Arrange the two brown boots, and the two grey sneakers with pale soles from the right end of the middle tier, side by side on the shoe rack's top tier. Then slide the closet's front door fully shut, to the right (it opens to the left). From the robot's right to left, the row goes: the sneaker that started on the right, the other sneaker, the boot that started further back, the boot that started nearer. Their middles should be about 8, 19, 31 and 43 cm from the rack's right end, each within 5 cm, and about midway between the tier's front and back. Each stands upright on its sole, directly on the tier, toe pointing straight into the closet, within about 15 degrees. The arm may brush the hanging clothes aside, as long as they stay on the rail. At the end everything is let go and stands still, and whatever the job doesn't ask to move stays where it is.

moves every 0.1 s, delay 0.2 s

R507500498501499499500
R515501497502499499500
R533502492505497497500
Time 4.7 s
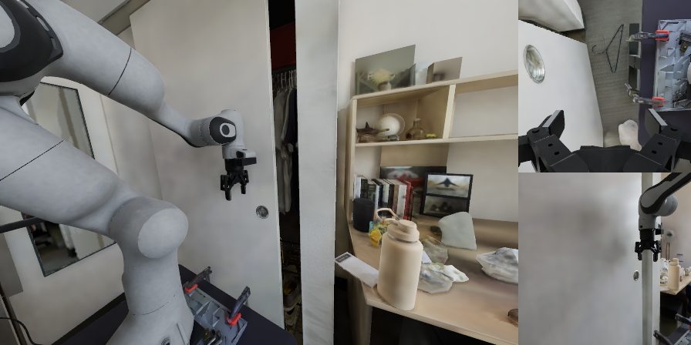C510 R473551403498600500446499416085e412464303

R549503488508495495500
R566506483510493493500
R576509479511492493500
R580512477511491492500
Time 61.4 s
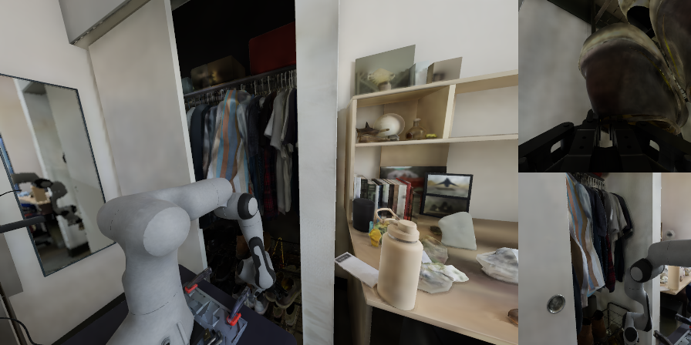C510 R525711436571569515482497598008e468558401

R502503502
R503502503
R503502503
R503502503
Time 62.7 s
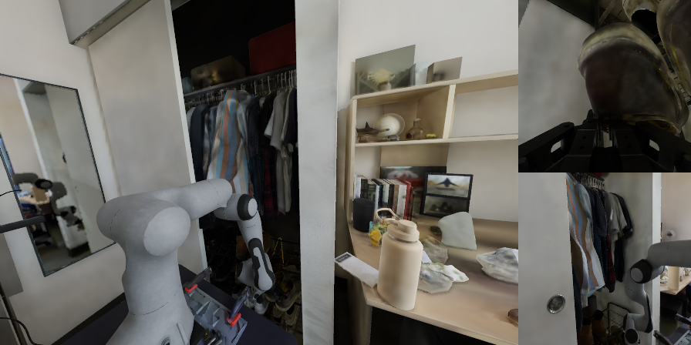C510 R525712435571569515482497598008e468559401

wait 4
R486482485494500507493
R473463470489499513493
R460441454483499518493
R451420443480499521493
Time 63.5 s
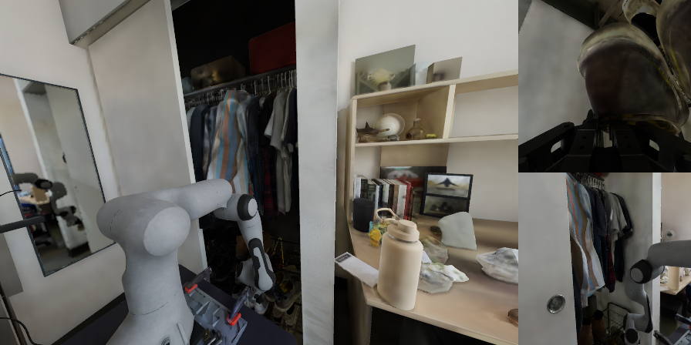C510 R523712434567573514482499598008e468555402

R445408438480499521493
R441402435480498520493
R441402435483496516493
R443404437486494514493
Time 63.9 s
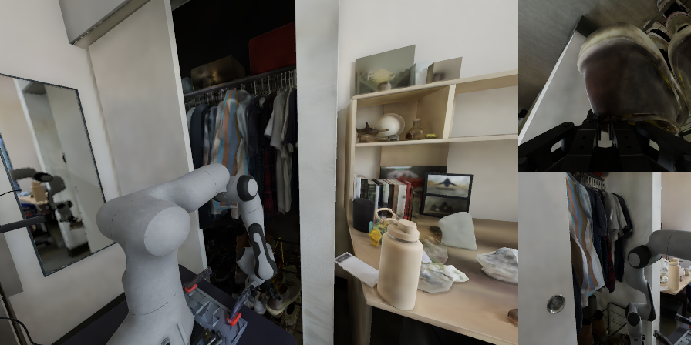C510 R511695420550587501478512597008e469535403

R447404441488493511493
R451404445489492510493
R461398454490490508493
R468393462491489507493
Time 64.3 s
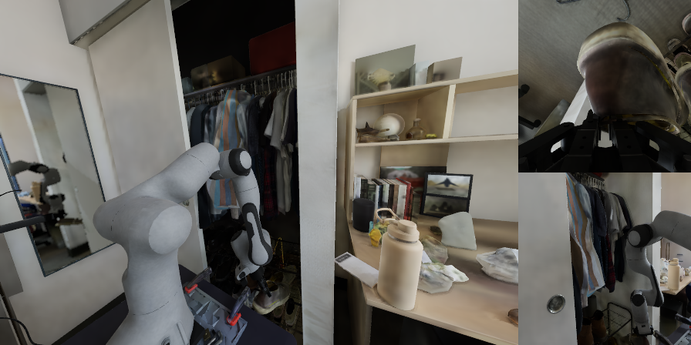C510 R498672405538592492470520593008e463510401

R481392476497487502493
R489394487502486499493
R496418496510488494493
R501440503515490493493
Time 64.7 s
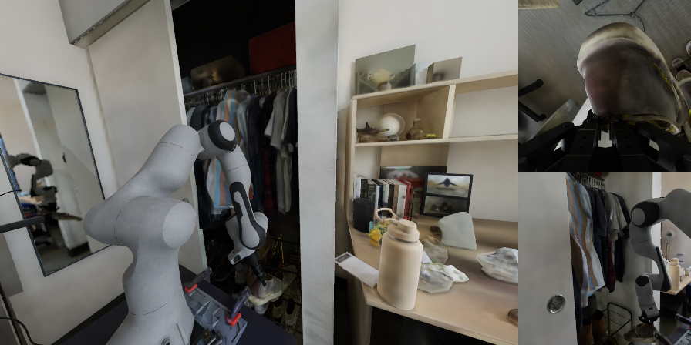C510 R496642399538592492457525587008e453486390

R515454514524490486493
R534477532529492482493
R548494548532494481493
R558510564523497486493
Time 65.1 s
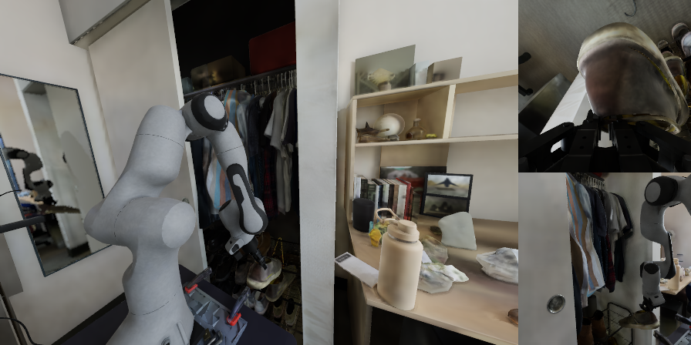C510 R503631404549586515450513586008e454475379

R563523573513499493493
R565534577505501498493e540554537
R566542577500501500493e541564541
R555547565499501501493
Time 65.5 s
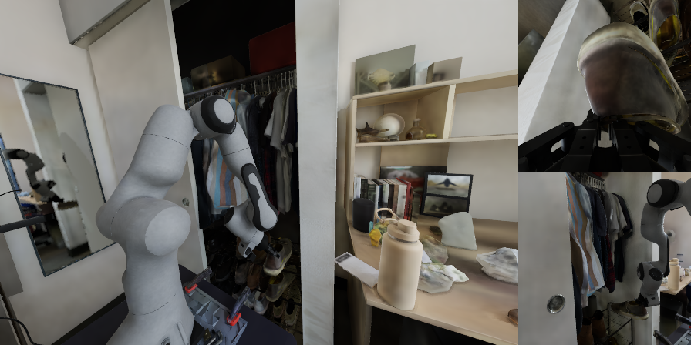C510 R519631421558577528450506586008e460480381

R547547555500500501493
R536549547503500500493
R529550542505500499493
R524549539507500498493
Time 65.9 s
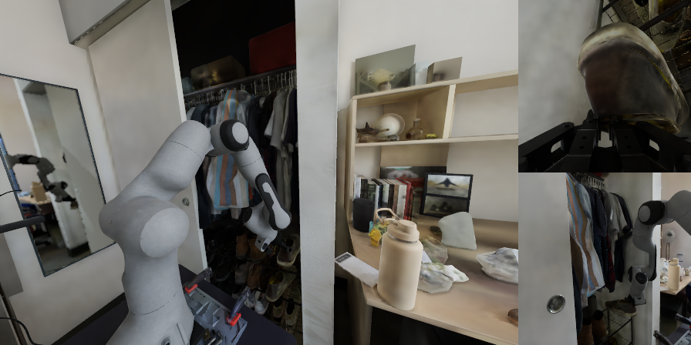C510 R534641438559575529451505587008e469495390

R523548538509500497493
R520545533508501497493
R517542528506500498493
R512534520504500500493e518538501
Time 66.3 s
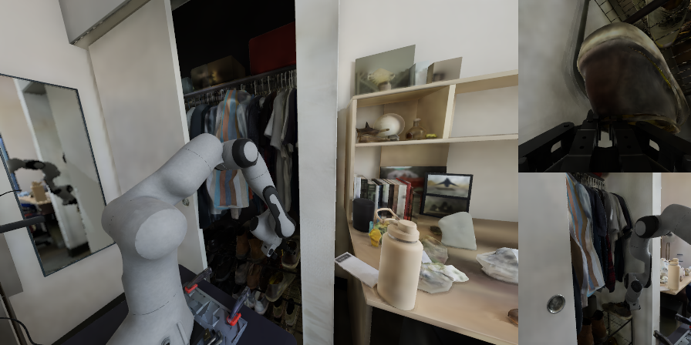C510 R541656448561572533451502587008e475510395

R508527515502501500493e515530499
R506516510
R505508507
R504502506
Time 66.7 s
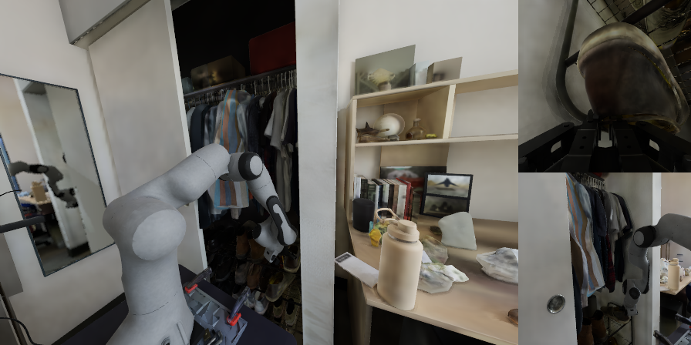C510 R542664451561572533451501587008e477518396

R503499505
R503499504
R502500503
R502500501
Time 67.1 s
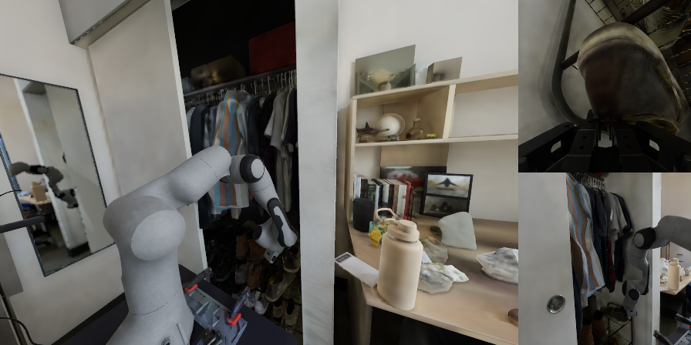C510 R543664452561572534451501587008e478520396

hold
hold
hold
hold
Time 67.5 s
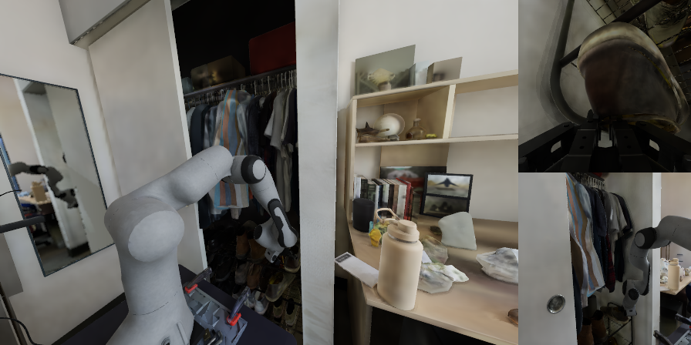C510 R543664452561572534451501587008e480520395

hold
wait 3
R500499500500499500517
R500499500500499500517
R500499500500499500516
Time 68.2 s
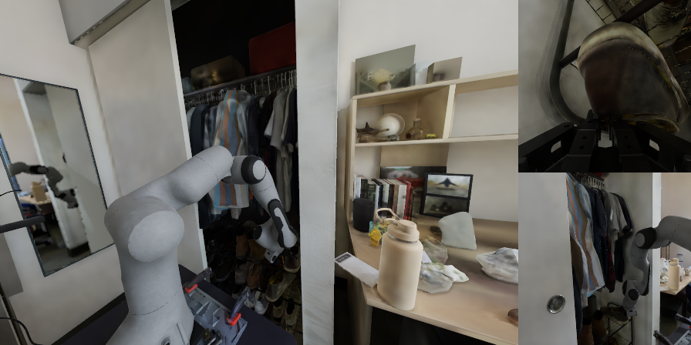C510 R543664452561572534451501587008e480520395

R498500499500499501507
R497501498
R497502497
R497502497
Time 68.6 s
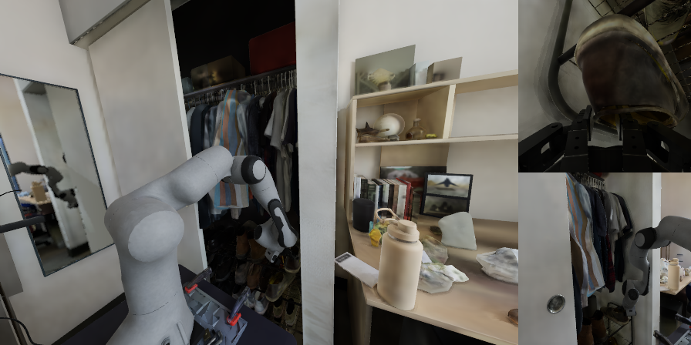C510 R544664453562571534451501587025e480520395

R497502497
R497502497
R497502497
R498501497
R499501498
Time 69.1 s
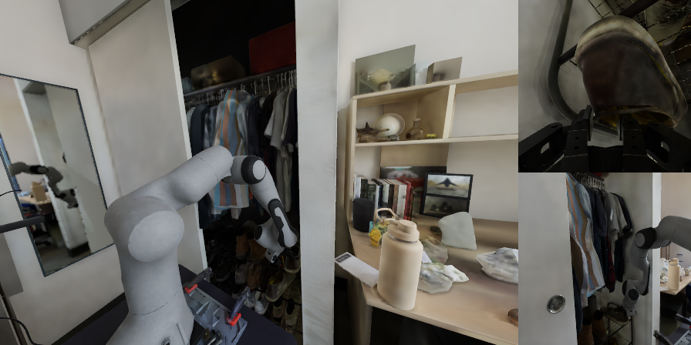C510 R543664453561571534450501587025e480520395

hold
R492476495
R484452491
R462449480499504502500
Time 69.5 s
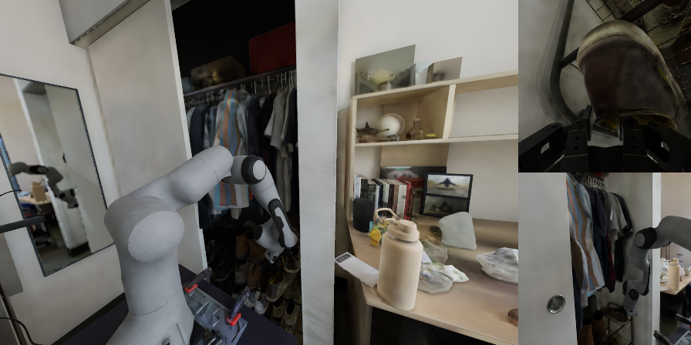C510 R543664452561572534451500587025e479518394

R444451471499506503500
R422484459497512505500
R409516451496517506500
R413539455496518504500
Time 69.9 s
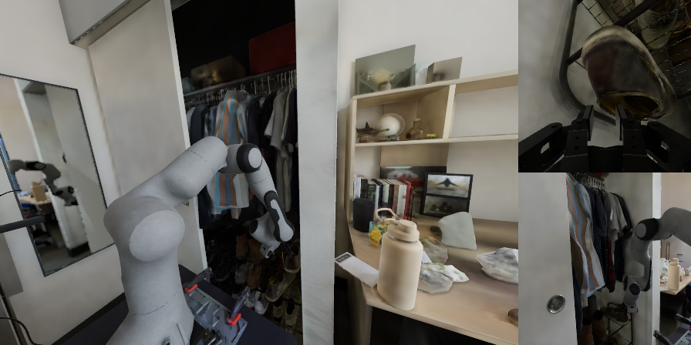C510 R531654447558575531454498589025e475508394

R422551462496516502500
R440563479498513498500
R455574493499511496500
R471585509500509493500
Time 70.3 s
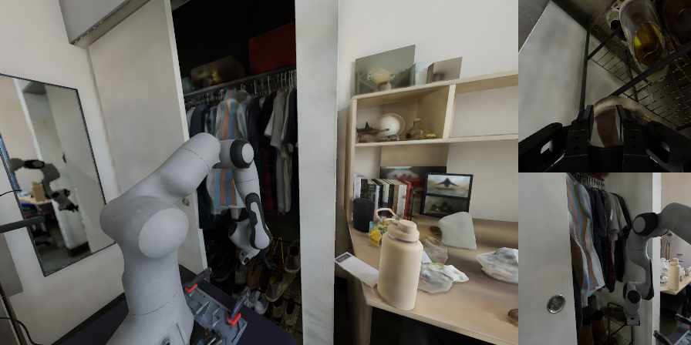C510 R504666435556581520468499595025e468509398

R480593521501507491500
R495573524501504491514
R506551522501503493514
R512546529501503491511
